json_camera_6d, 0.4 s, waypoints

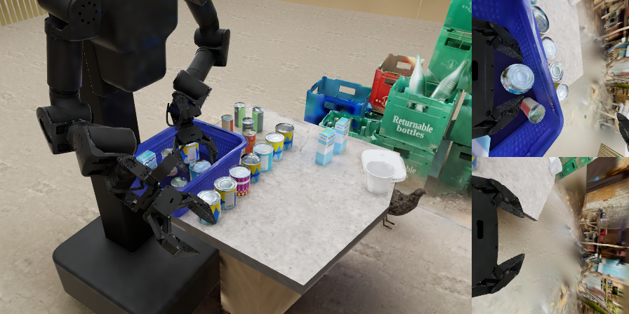R -51 195 887, 79 61 10, -31 54 -79, 95. L -112 58 1332, 36 93 -8, -85 29 -44, 91. Camera 865, 0 -82 -57
{"right": {"position": [-0.051, 0.195, 0.887], "rotation": [0.533, -0.586, -0.610, -0.309, 0.536, -0.785], "gripper": 0.095}, "left": {"position": [-0.112, 0.058, 1.332], "rotation": [0.385, -0.220, -0.896, -0.852, 0.289, -0.437], "gripper": 0.091}}

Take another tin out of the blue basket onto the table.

{"right": {"position": [-0.051, 0.195, 0.887], "rotation": [0.533, -0.586, -0.610, -0.309, 0.536, -0.785], "gripper": 0.095}, "left": {"position": [-0.114, 0.077, 1.345], "rotation": [0.385, -0.219, -0.896, -0.852, 0.288, -0.437], "gripper": 0.091}}
